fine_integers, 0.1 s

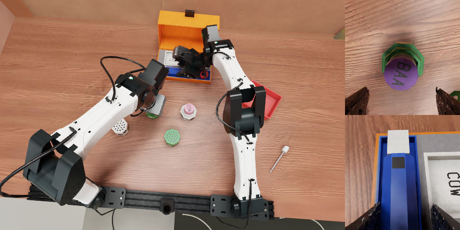R 516 -11 41, 6 69 -72, 100 -8 1, 47. L 324 84 106, 22 -3 -97, -24 -97 -2, 61. Camera 56 -8 814, 32 2 -95, 7 -100 1
51580,-1125,4067,-18492,-17198,-7605,4662,32361,8440,10590,30915,-3785,3511,6134

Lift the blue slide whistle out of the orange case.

51583,-1131,4061,-18523,-17163,-7588,4564,32341,8439,10577,30918,-3791,3502,6216
